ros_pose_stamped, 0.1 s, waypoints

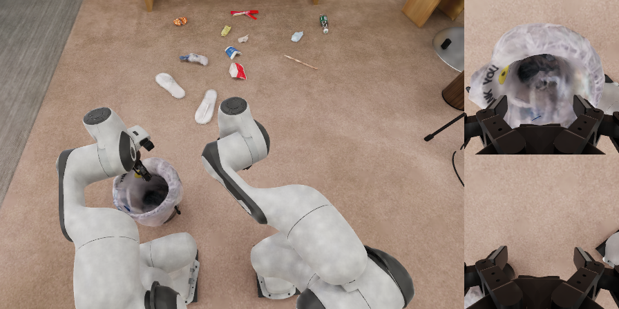R 319 -59 367, 3 0 -100, -72 -70 -2, 85. L 301 289 361, -3 0 -100, -73 -69 2, 85. Camera -95 -31 1181, 47 -2 -88, -7 -100 -1
right_pose: {position: {x: 0.3192, y: -0.0587, z: 0.3672}, orientation: {x: -0.921, y: 0.388, z: -0.016, w: 0.005}}
right_gripper: {position: 0.0850}
left_pose: {position: {x: 0.3009, y: 0.2890, z: 0.3608}, orientation: {x: 0.918, y: -0.397, z: -0.012, w: 0.004}}
left_gripper: {position: 0.0849}

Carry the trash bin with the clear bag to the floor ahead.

right_pose: {position: {x: 0.3242, y: 0.0071, z: 0.3616}, orientation: {x: -0.968, y: 0.252, z: -0.003, w: 0.012}}
left_pose: {position: {x: 0.2802, y: 0.3175, z: 0.3609}, orientation: {x: 0.966, y: -0.257, z: -0.008, w: 0.020}}
